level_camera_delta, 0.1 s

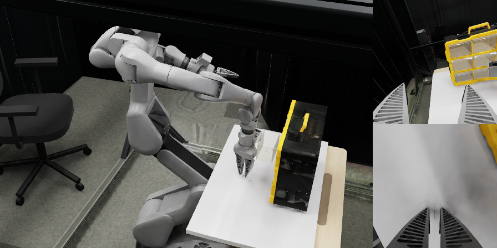R 265 1321 1530, 0 100 0, 75 0 -66, 22. L 226 1031 1840, 91 37 -21, -31 26 -91, 119. Base. Camera 1340, 0 56 83, 100 0 0

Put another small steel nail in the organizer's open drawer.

R502501500500500500501 L500500500 B500500500
